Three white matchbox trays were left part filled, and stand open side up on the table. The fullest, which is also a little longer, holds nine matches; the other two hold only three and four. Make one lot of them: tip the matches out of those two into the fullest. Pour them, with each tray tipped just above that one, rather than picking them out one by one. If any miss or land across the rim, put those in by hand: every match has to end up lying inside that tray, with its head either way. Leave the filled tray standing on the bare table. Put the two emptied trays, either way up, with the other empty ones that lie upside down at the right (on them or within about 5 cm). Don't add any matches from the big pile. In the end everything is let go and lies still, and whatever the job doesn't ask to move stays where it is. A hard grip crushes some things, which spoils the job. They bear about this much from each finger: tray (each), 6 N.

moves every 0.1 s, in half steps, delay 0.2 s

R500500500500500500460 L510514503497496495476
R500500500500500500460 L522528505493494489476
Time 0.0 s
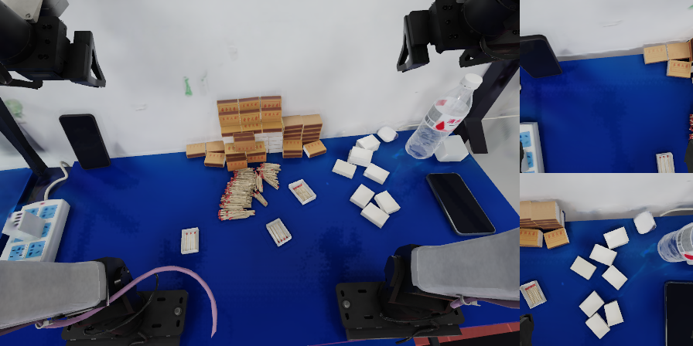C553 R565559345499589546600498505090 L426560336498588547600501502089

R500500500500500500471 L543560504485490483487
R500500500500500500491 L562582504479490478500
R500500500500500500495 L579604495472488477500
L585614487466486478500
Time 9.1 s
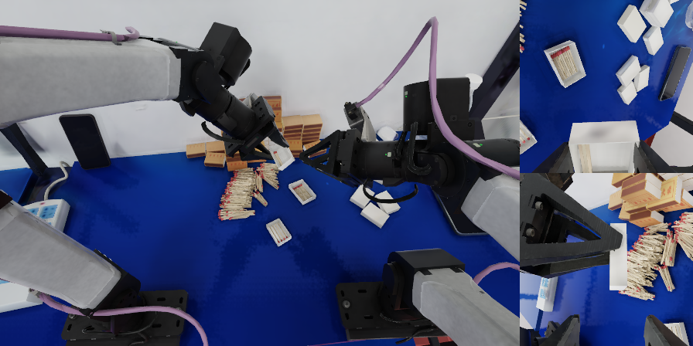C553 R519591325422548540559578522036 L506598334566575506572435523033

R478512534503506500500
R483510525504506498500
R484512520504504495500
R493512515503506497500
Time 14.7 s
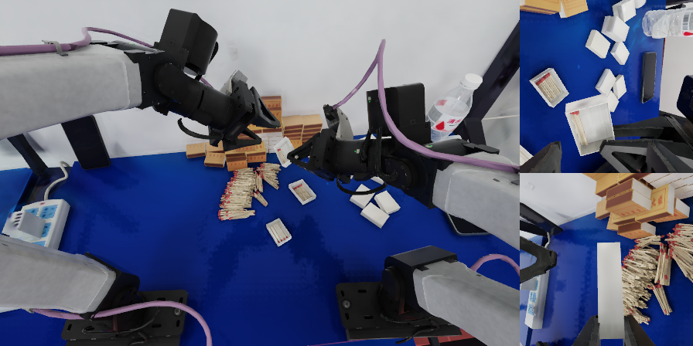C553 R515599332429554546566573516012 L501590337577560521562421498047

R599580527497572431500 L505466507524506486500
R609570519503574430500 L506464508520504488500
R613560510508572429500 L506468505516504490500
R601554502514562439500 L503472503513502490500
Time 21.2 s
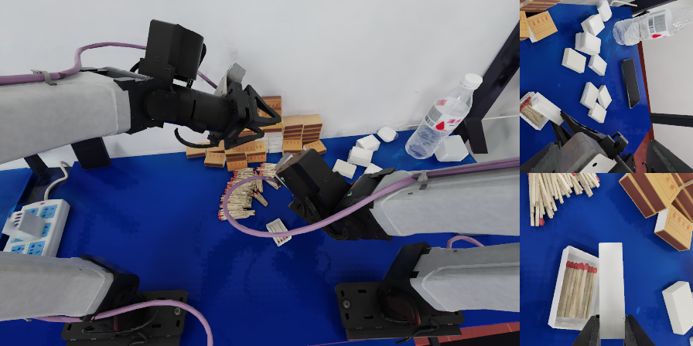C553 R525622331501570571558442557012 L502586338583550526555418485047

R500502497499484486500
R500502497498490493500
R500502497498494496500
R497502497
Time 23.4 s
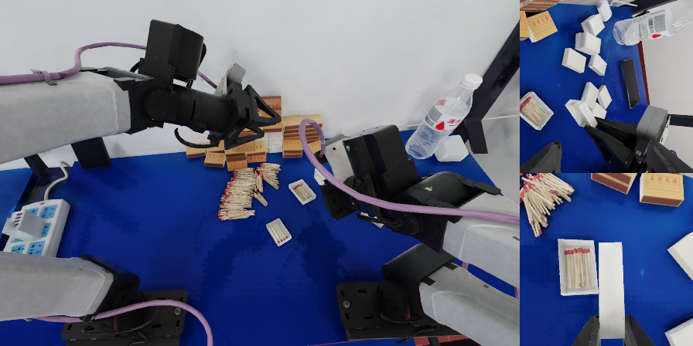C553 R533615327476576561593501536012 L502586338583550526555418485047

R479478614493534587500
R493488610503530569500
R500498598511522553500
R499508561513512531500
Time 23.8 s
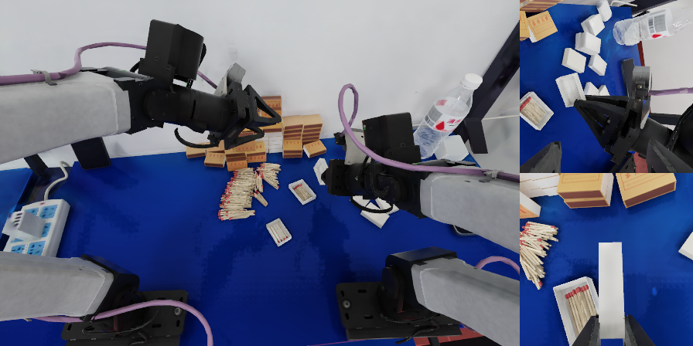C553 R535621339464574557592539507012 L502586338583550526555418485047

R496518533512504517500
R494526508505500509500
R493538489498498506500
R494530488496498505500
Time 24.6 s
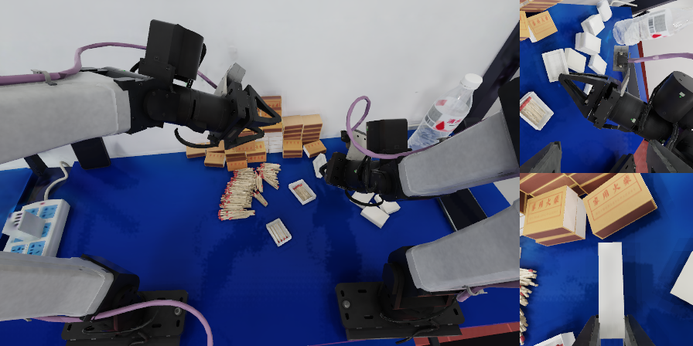C553 R536628346460569560588548503012 L502586338583550526555418485047

R496508489
R495506491
R498506493
R500504497
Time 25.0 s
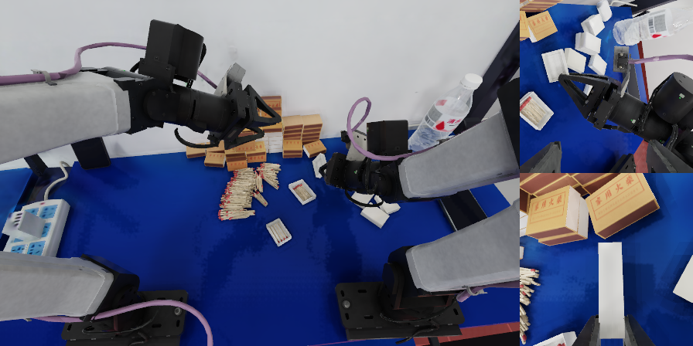C553 R535628345459569560587549503012 L502586338583550526555418485047

R498502499
hold
R500500500500500500533
R500500500500500500533
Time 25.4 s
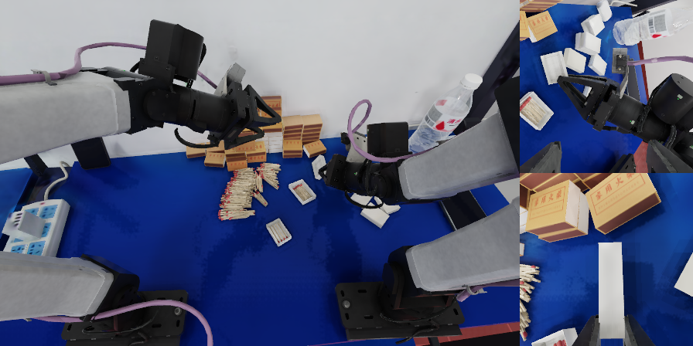C553 R535628345458569560587550503012 L502586338583550526555418485047

R500500500500500500518
hold
hold
hold
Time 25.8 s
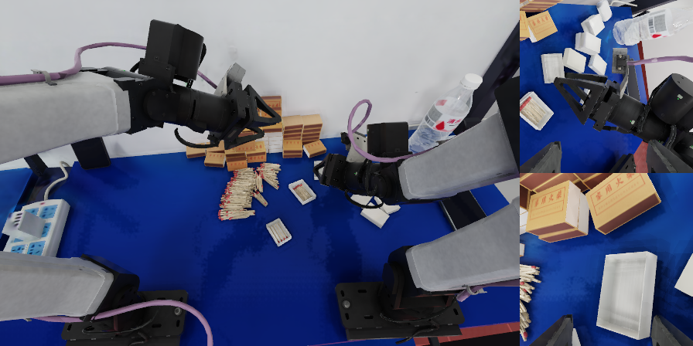C553 R535628345458569560587550503044 L502586338583550526555418485047

R503502484496498499500
R505502468488496498500
R511486458487496500500
R516470451486496499500
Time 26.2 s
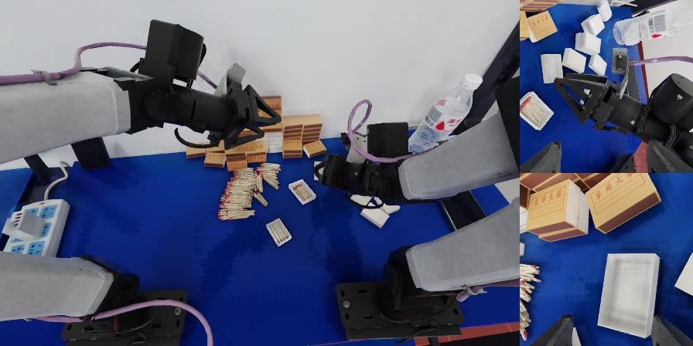C553 R536628344458569559586550502044 L502586338583550526555418485047

R517454457490496500500
R513446462491496498500
R510444482498498499500
R507446495504498498500
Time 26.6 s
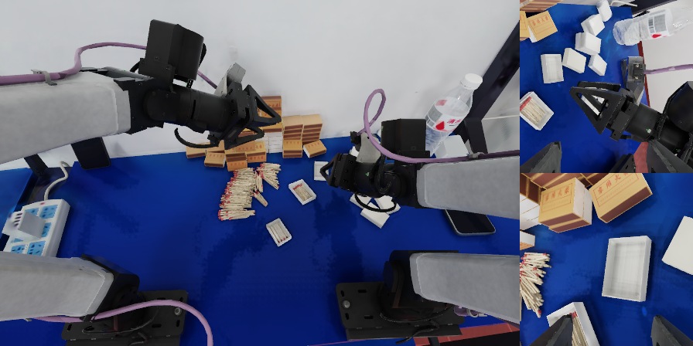C553 R539621339458569559586551501044 L502586338583550526555418485047

R504468498
R501482498
R500488500
R500486503
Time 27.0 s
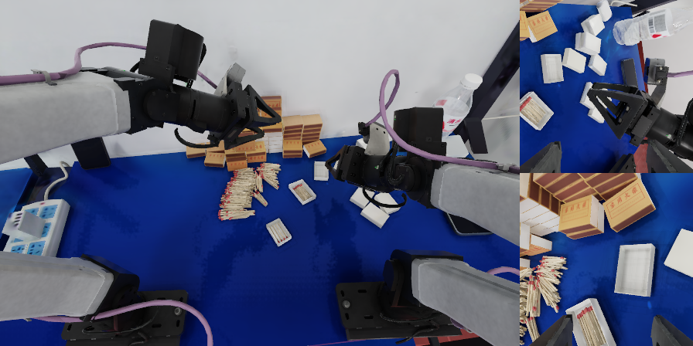C553 R539616339459568560586551502044 L502586338583550526555418485047

R501484506
R501484506
R501486506
R500490503
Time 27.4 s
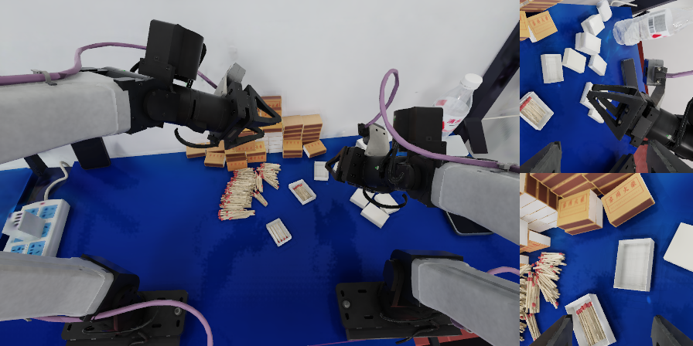C553 R539615339458569559586550502044 L502586338583550526555418485047

R502496501
hold
hold
hold
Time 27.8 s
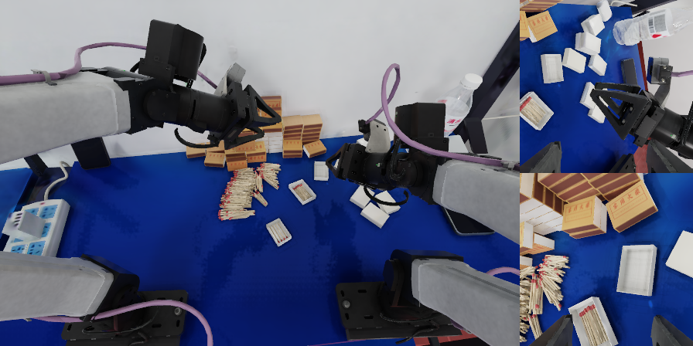C553 R539614339458569560587550503044 L502586338583550526555418485047

hold
R500484497498500499492 L501520496484490507519
R501470493497498497492 L503538493469482516519
R521442535510498488495 L512568476448470530510
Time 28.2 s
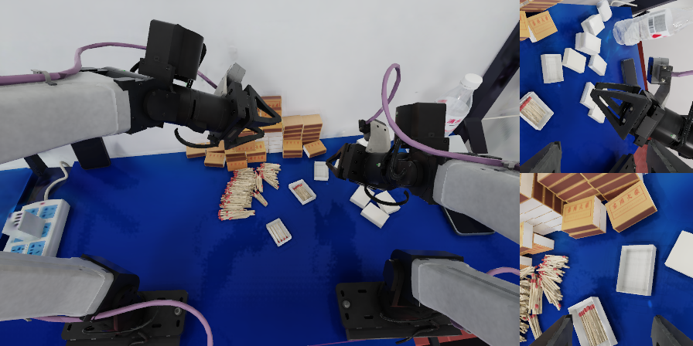C553 R539614339458569559587550503041 L502587338582551526555418485055

R542426572520500478500 L522582461437464539500
R562438602523502472500 L523588444436456554500
R574452612522504469500 L515592435437450565500
R567478588515506476500 L499590425447444575500
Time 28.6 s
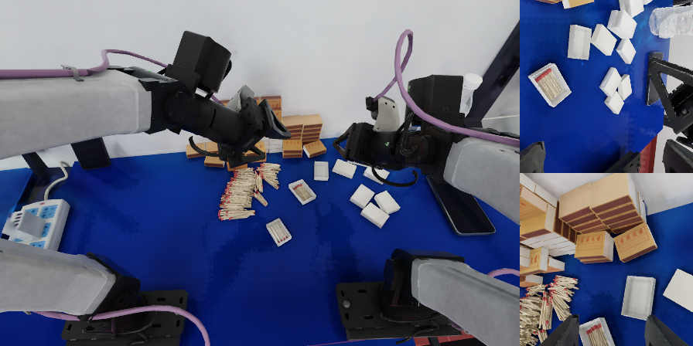C553 R544601348462566565589544508037 L506598331569570518569429512065

R554484567512506482500 L483588419457442584500
R531490538510504488500 L464576417478442590500
R516496521506504492500 L455562419493444595500
R511500512505504494500 L460546426510454586494
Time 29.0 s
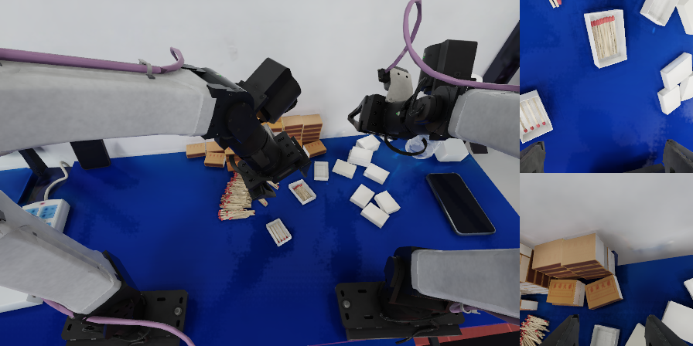C553 R552599360469565569593536508037 L512611317536593508585464538065

R510500510502504494500 L466532437523466576494
R510502510502504494500 L469536459518478551500
R508502509502504494500 L472542480510488529500
R506502508 L472530500505490517500
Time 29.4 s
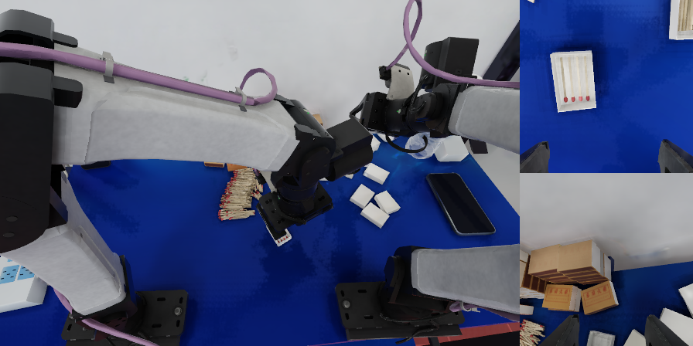C553 R552599360470565570593535508037 L513619303501599515589492546060

R506500505 L472518506503492513500
R503500503 L475510505502494510500
L476508504502494510500
L473508504501494511500
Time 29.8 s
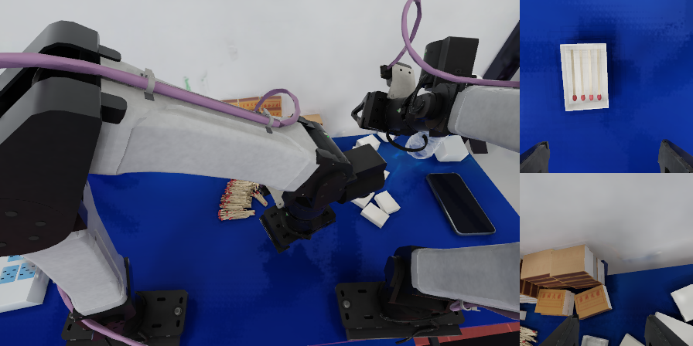C553 R554599361472565571594533506037 L513621303498599516588494547060

L473506504501494511500
L475506503501494511500
L477506500500496510500
L484504497499498507500
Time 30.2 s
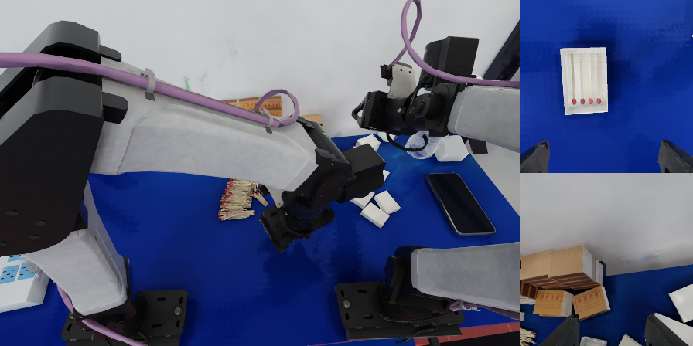C553 R554599361473565571594533506037 L511622304497598517587494549060

L491502498
hold
hold
hold
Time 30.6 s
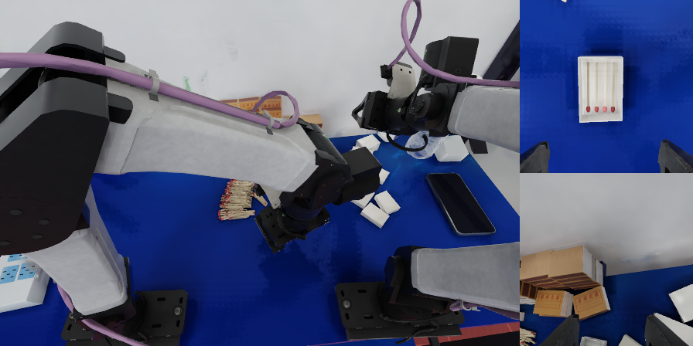C553 R554599361473565571594533506037 L509622303493598517587497549060

hold
L505504504
L506510508501502496500
L503522513
L502530517502504494500
L503536518502504494500
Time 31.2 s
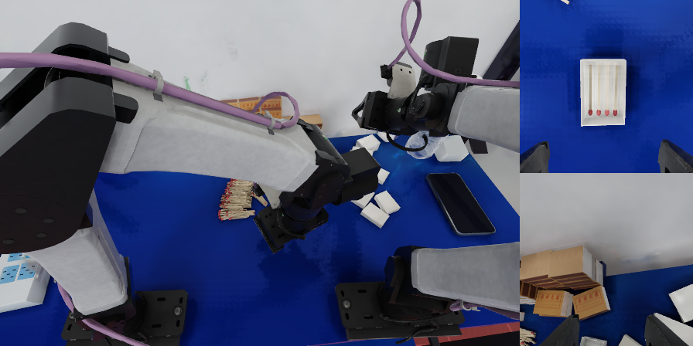C553 R554599361473565571594533506037 L508624304492598517586498550060

L507538516502504494500
L511534512502506494500
L514530509502506494500
L512522504501506496500
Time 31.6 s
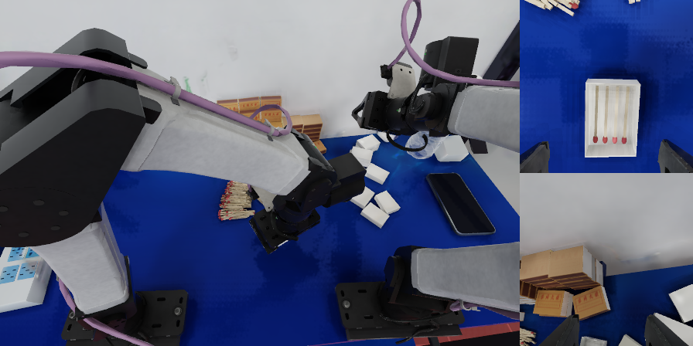C553 R554599361473565571594533506037 L506630306491598516586499551060

L509518505
L507510503
L507506503
L510502503500504497478
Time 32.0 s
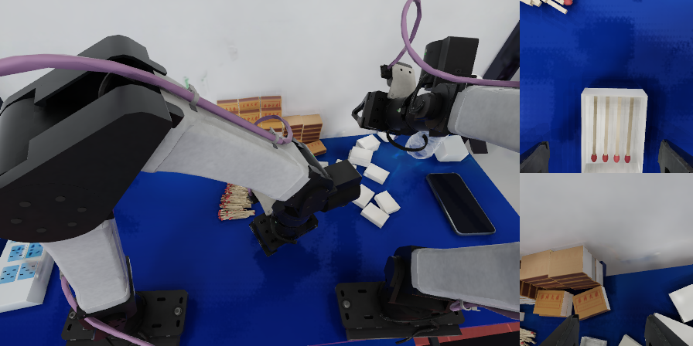C553 R554599361473565571594533506037 L506633306491598516586499551060

L510500503500504497478
L510500503500504497488
L513498503501504496500
L513498503
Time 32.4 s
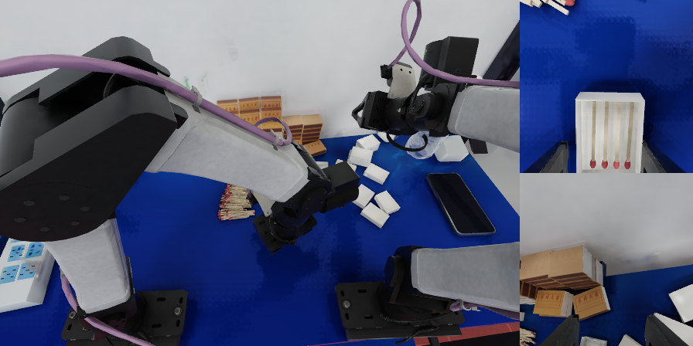C553 R554599361473565571594533506037 L506634306491598516586499551039

L512496502
L509496502500502497493
L507498501500502497493
L507498501
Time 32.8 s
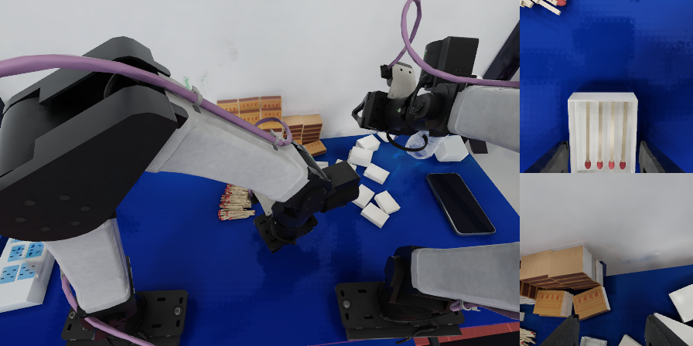C553 R554599361473565571594533506037 L506634306492598517587498550036

L506498499
L506498499
L506498499
L504498501
L504498501
hold
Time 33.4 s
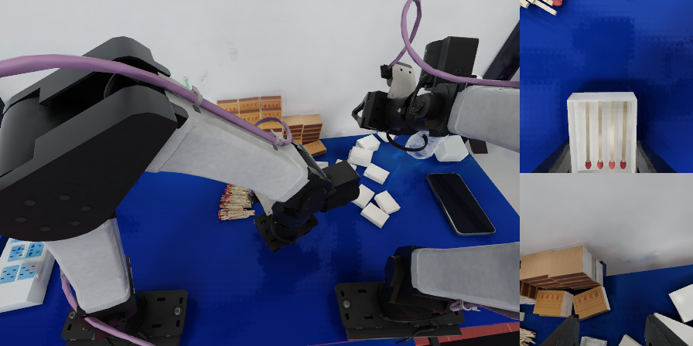C553 R554599361473565571594533506037 L507634306493598517587498549033

hold
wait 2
R482500490503484493500 L493482497499502504500
R467500481507466485500 L488464496498506506500
R445498466515448476500 L487436497501524498500
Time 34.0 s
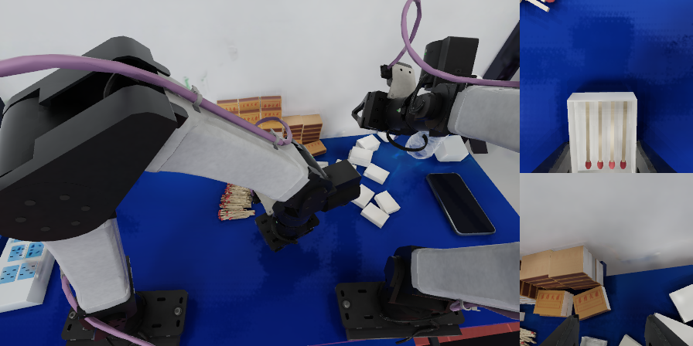C553 R553599361472565571594532507037 L507634306494598517587497549033

R431496454520436470500 L485414496506542489500
R418494439526424465500 L472408493509564476500
R410496430532416461500 L457424486510582472500
R412500421536412462500 L442448479507588472500
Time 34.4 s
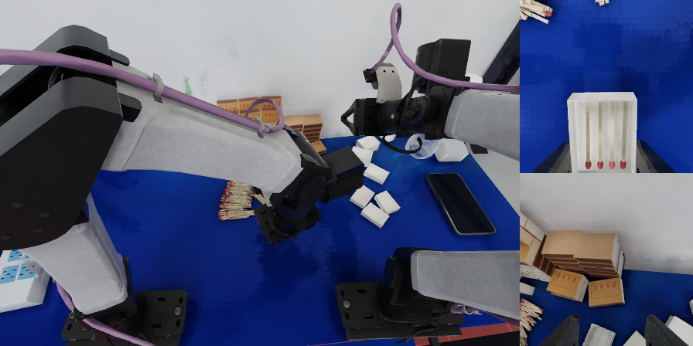C553 R544597356461563566591519536037 L507622307504598520593490535033

R413504417537412463500 L449458477504592470500
R419504413542412464500 L465464477502592466500
R421504410545412467500 L473468473501592464500
R428506405548412472500 L478474470498590465500
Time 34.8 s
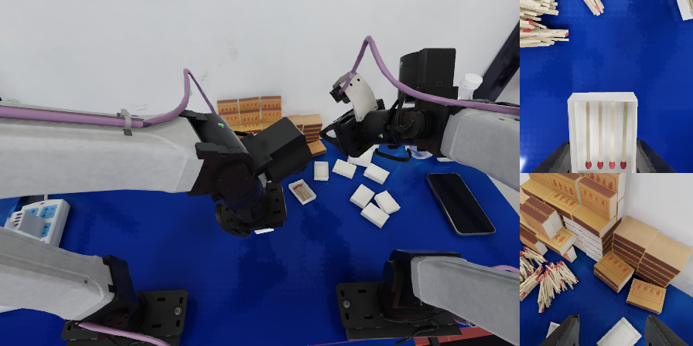C553 R530596346444560557568494573037 L495614305525596516597475498033

R432506403550414474500 L481478466496586463500
R437508400552414478500 L479482465494584467500
R440508400553414479500 L479486460492580468500
R447510397555416483500 L480486458490578468500
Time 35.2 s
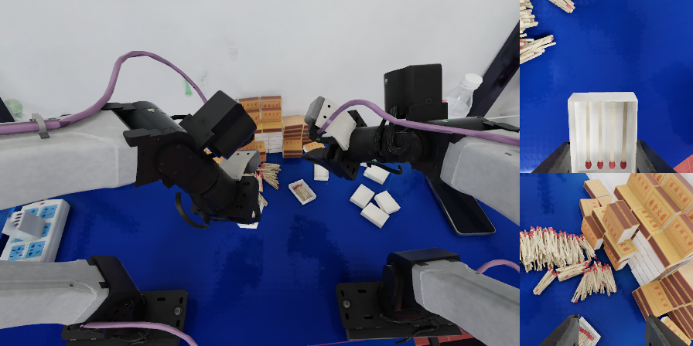C553 R519595333430556544529466589037 L489610305543590502585460466033

R451512396557418487500 L482486459487576469500
R458512396558420493500 L485484465486572470500
R461512399558424495500 L489476473487570469500
R464512414551436498500 L492476475486564470500
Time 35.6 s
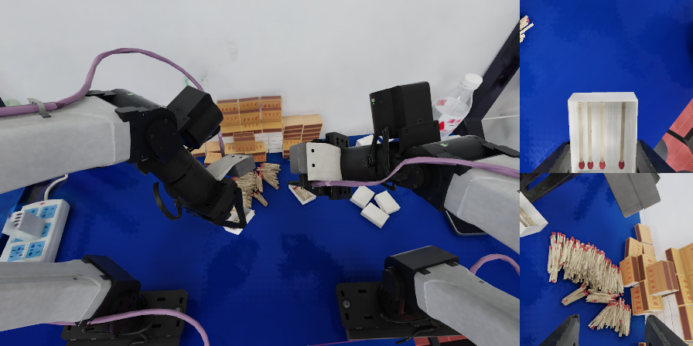C553 R510595318418551528489439578037 L484610303549585480566449446033

R465516425544446500500 L492478478485558475500
R471522450523466500500 L495484481485542480500
R473524473508482499500 L497488487486528486500
R482516490502494501500 L502488488489516488500
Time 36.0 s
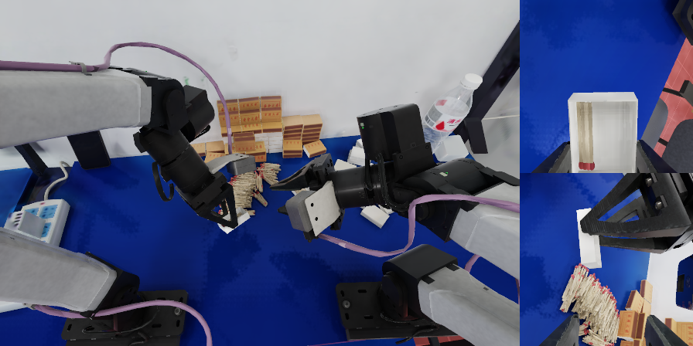C553 R504597306412547513467423555037 L482608303548578461545439434033

R493512502 L504488488492508491500
R501510508498506499500 L506488487494504492500
R504510508498506499500 L507488488494500492500
R503512505497506497500 L508488491494500492500
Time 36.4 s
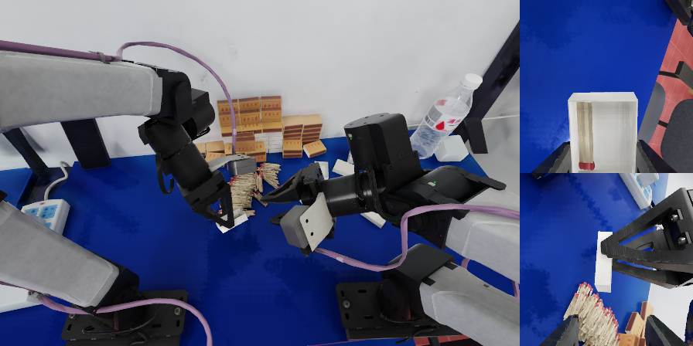C553 R502597304411545509465422552037 L481608303547577456540437433033

R503512505497506497500 L508490491494500492500
R505510504497506497500 L506490492495498493500
R503508503 L504494495
R502504501 L503496497
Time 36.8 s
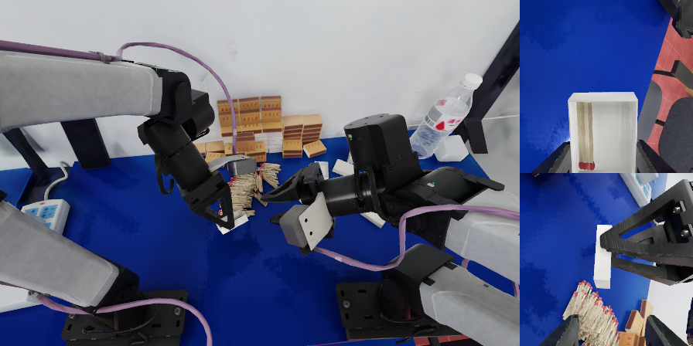C553 R502598305412546510466423553037 L482607302549575454538435434033

hold
hold
hold
hold
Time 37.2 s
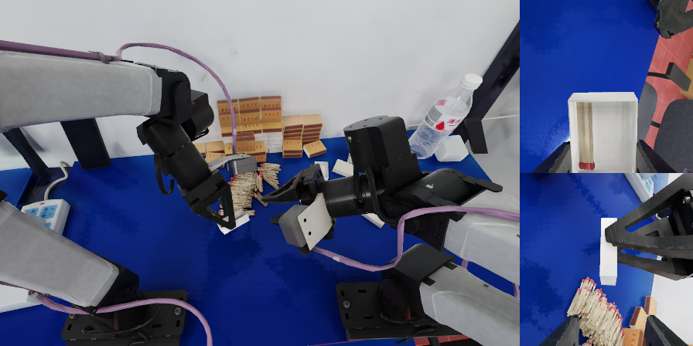C553 R502599305412546511466423555037 L482607302550573454537434435033

hold
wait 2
R491498505500506500500
R481496513502512501500
R462498508502512504500
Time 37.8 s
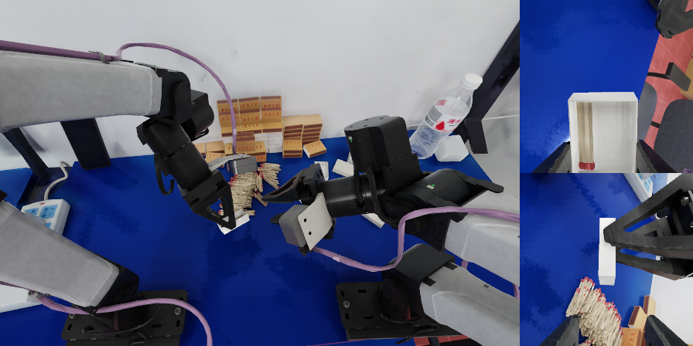C553 R502599305412546511466423554037 L482607302550573454537434435033

R451498506502512507500
R452504505501508506500
R460506511502506504500
R470510514502504501500
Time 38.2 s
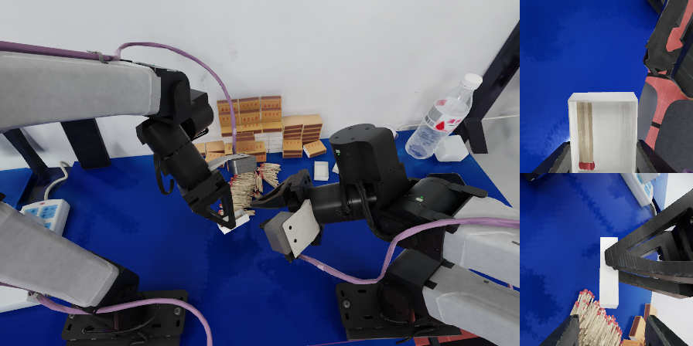C553 R496600302412546510467423555037 L482607302550574454537434435033

R477512507500502500500
R483506505
R491498505
R494494508503502503481
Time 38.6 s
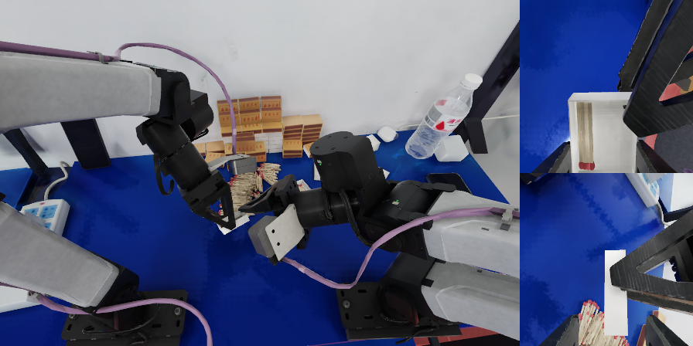C553 R492604302413548510465425556037 L482607302550573454537434435033

R497494507503502503481
R496496505502500501489
R497496503
R497498503
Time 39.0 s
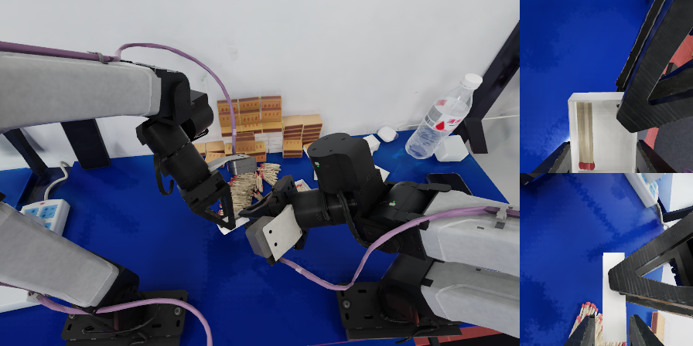C553 R492603303412547511467424556018 L482607302550573454537434435033

R497496503
R497496503502500501493
R499494502502500501493
R499494502
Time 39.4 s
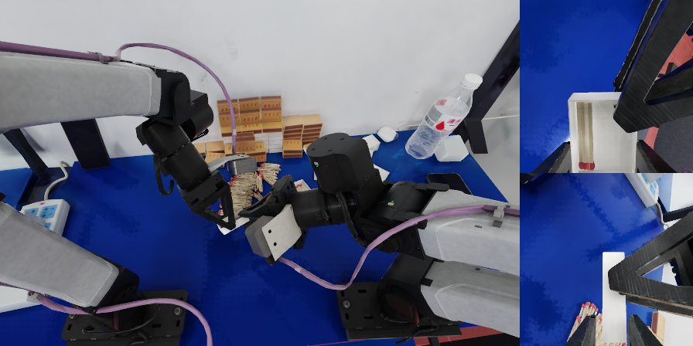C553 R491604303412547511466424556015 L482607302550573454537434435033

hold
hold
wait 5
L499502502500502500515
L499502502500502500515
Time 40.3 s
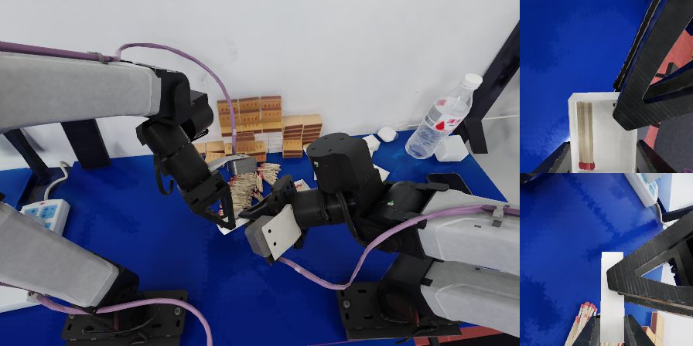C553 R491603303412547511466424556012 L482607302550573454537434435033

L500502500499500502509
L502500501
L502500501
hold
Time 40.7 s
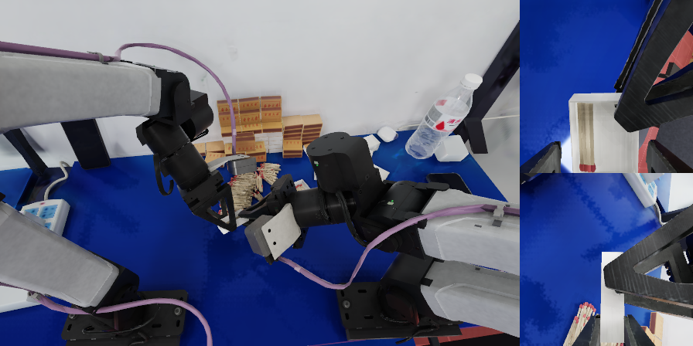C553 R491603303412546511467424556012 L482607302550574454537434435047

L491484508500502500500
L480466515500504497500
R500502500 L495448560519498480500
R501502498498502499500 L511438597539492462500
R508506506491508498500 L536432617558490444500
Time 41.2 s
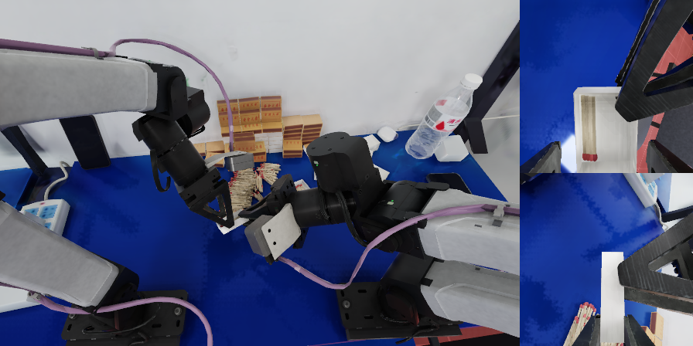C553 R491603303412547511467424556012 L480604305552574457538435434047

R513510513484514497500 L556422628574488431500
R524516527474526497500 L559410615579494428500
R535520539464536497500 L553400603580498431500
R551524552454548496500 L535422567559500447500
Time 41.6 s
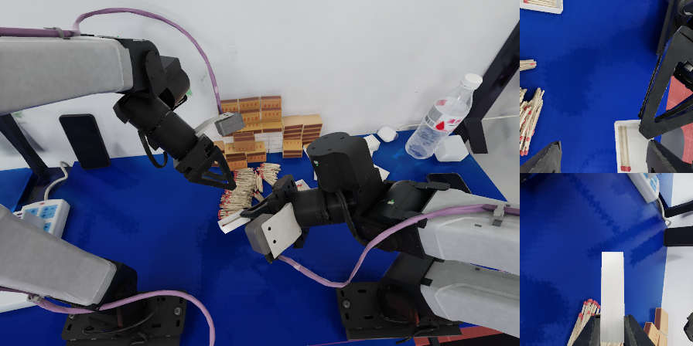C553 R493604305413548513469428561012 L485596323571568483529449419047

R561528555446558497500 L521444540542502464500
R568528553440562500500 L515464523525504476500
R571530550438564504500 L510474513517504483500
R573528546442564507500 L508480509511504486500
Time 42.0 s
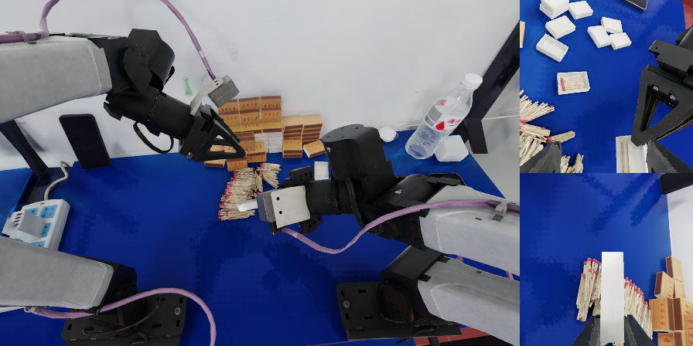C553 R502607315420554527489444582012 L488588330583556498523464410047

R570524544447564511500 L508484506509504489500
R558532534459552513500 L507486503508504491500
R547540528471540513500 L507486503508504491500
R526550509481522508500 L506488502506502492500
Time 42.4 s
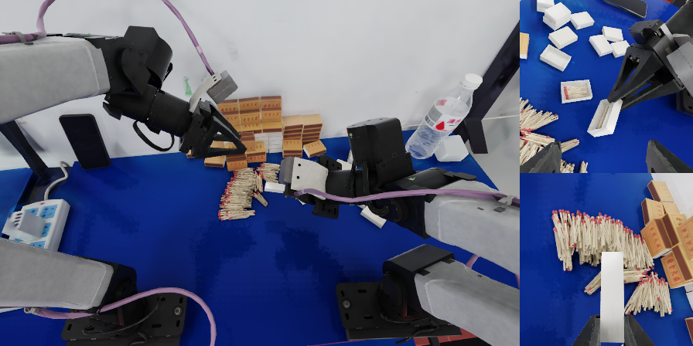C553 R514611324431560540522465591012 L488587331584555499522464409047

R513556490486508504500 L503492503505502494500
R500538484492500504500 L502494501
R496520489
R495504493
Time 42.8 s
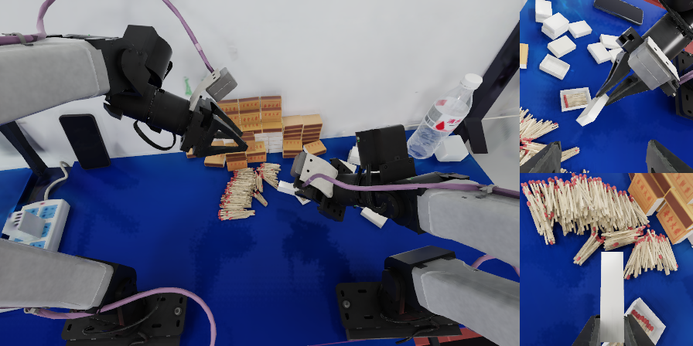C553 R518619325435564540532475591012 L489586331586551499520466408047

R496506492
R498508490
R496510489
R496508489
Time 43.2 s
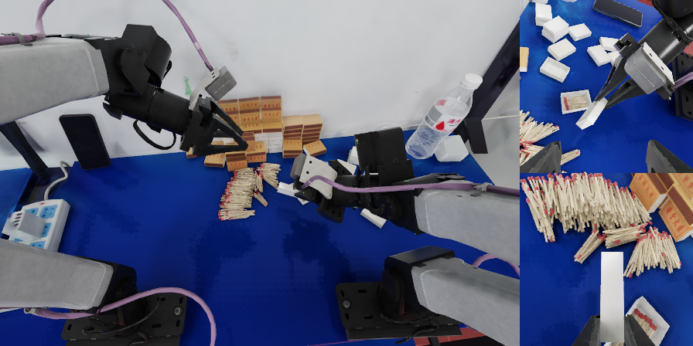C553 R518618326434563542533474591012 L489586331586551499519466408047

R496506492
R498500496
hold
hold
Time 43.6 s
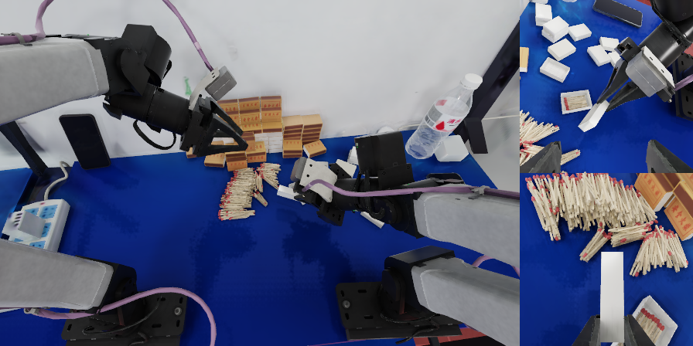C553 R518619325433563541532475591012 L489586331586551499519466408047

hold
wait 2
R504500501492504504500
R505500504484510510500
R514500514473520517500
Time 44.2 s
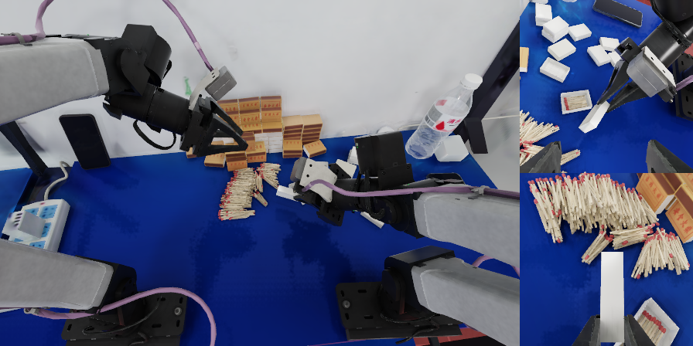C553 R518619324433562540532476592012 L489586331586551499519466408047

R521498525467526522500
R526500534467530522500
R524498540472528521500
R516502531482520516500
